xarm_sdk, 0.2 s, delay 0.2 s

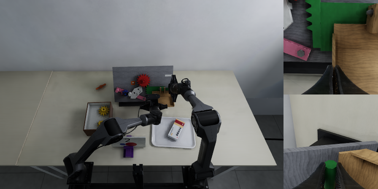R 495 -189 120, 55 17 -81, -82 -4 -57, 16. L 415 -78 80, 79 6 -61, 7 -100 0, 4. Camera -168 -41 1030, 56 3 -83, 4 -100 -1
right.set_servo_cartesian([495.1, -188.9, 120.2, -145.1, 6.6, -82.4])
right.set_gripper_position(136)
left.set_servo_cartesian([414.5, -77.5, 80.4, -179.6, -52.4, 3.6])
left.set_gripper_position(32)

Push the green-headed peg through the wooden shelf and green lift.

right.set_servo_cartesian([494.2, -182.5, 120.5, -145.1, 6.5, -81.7])
right.set_gripper_position(327)
left.set_servo_cartesian([414.4, -76.7, 79.5, -178.9, -52.3, 3.2])
left.set_gripper_position(222)
